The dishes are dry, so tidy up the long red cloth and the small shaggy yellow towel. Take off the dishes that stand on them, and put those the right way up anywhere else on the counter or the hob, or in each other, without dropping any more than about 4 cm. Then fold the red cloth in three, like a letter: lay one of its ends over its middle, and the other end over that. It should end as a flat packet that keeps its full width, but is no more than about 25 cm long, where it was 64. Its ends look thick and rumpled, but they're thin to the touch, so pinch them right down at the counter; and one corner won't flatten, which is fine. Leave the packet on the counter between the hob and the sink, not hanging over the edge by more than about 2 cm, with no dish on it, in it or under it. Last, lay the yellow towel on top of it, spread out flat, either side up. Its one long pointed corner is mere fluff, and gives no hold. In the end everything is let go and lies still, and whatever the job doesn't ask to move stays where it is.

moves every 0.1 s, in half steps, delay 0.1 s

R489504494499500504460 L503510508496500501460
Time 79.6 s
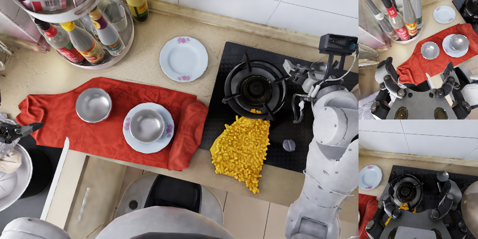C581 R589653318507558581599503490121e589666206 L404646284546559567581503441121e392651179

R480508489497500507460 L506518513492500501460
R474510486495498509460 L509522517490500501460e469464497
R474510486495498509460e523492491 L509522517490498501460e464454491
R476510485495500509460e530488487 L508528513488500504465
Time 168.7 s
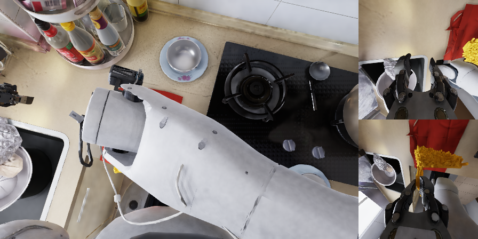C581 R464643269472596509594529483009e545554225 L391664293524596514595480477045e391553225

R480502501e493510509 Le500500500
R480502499
R472502502501500504492
R468502503
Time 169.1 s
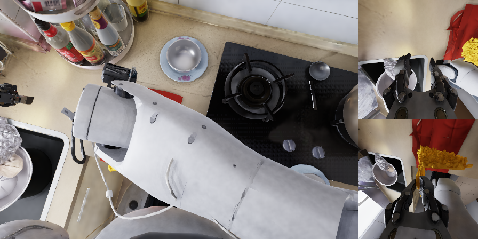C581 R460644270471595509594530483009e542556227 L391664293524596514595480477045e391553225

R478502499
R490500498e499508508 Le500500500
R484502498498498502492
R474502502
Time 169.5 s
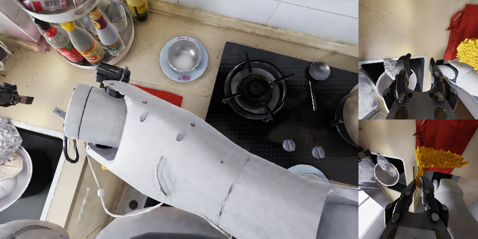C581 R457644271470595510594531483009e540558228 L391664293524596514595480477045e391553225

R470502502499500504492
R470504502
R472502502501498504492e478508499
R484502498e492508503 Le500500500
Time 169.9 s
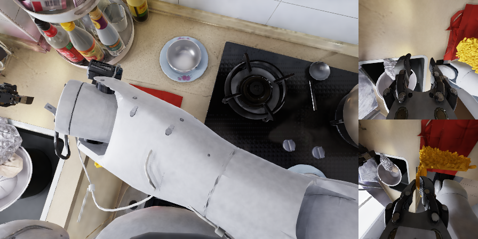C581 R451644272468594509593533484009e537560229 L391664293524596514595480477045e391553225

R488502502
R484500502
R480500501
R482502499498500502492
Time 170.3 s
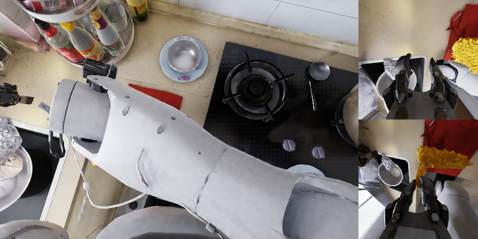C581 R449645273467594510593534484009e535562230 L391664293524596514595480477045e391553225

R484502498
R484502498
R484502498500498502492
R488502498
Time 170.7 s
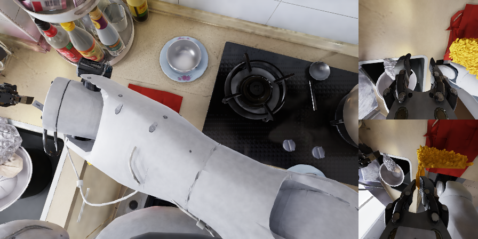C581 R446645274467594510592535484009e533563230 L391664293524596514595480477045e391553225

R488500500
R488500498
R487500496499500504492
R488500498
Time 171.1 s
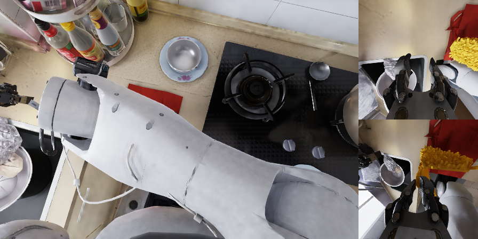C581 R444645274466594510592535485009e533566232 L391664293524596514595480477045e391553225

R490500500
R490500500
R487500496
R487500496
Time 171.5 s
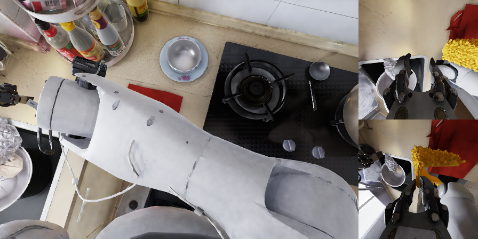C581 R443646275465593510592536485009e533568234 L391664293524596514595480477045e391553225

R487500496
R490500498
R490500498499500504492
R491500497
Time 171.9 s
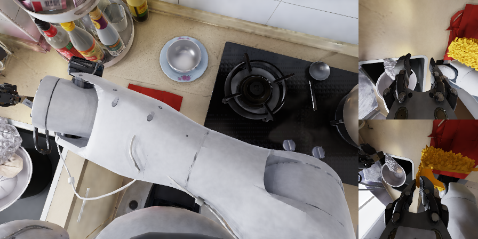C581 R441646275465593510592536485009e534571236 L391664293524596514595480477045e391553225

R495498497
R497498496
R497498496
R497498496
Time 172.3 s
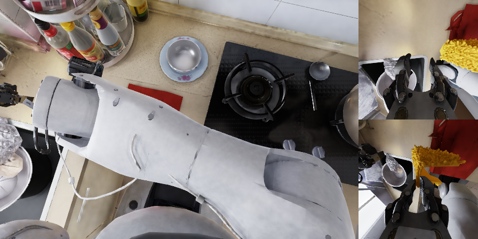C581 R440646275464593510592537485009e534572237 L391664293524596514595480477045e391553225

R497498496
hold
hold
hold
